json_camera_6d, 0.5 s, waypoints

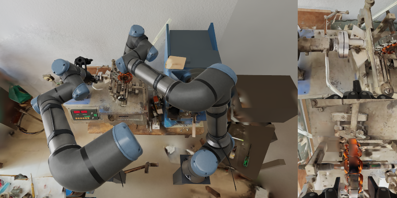R -157 -197 1071, -32 50 81, 2 86 -52, 46. L -330 -110 999, 18 10 98, 98 -4 -18, 0. Camera 1244, -2 -52 -85
{"right": {"position": [-0.157, -0.197, 1.071], "rotation": [0.948, 0.150, 0.281, 0.018, 0.855, -0.518], "gripper": 0.046}, "left": {"position": [-0.330, -0.110, 0.999], "rotation": [-0.020, -0.995, 0.102, 0.983, -0.038, -0.179], "gripper": 0.000}}

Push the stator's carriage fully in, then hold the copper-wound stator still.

{"right": {"position": [-0.161, -0.182, 1.092], "rotation": [0.933, 0.171, 0.315, 0.019, 0.855, -0.518], "gripper": 0.006}, "left": {"position": [-0.330, -0.110, 0.999], "rotation": [-0.022, -0.995, 0.102, 0.983, -0.040, -0.179], "gripper": 0.000}}
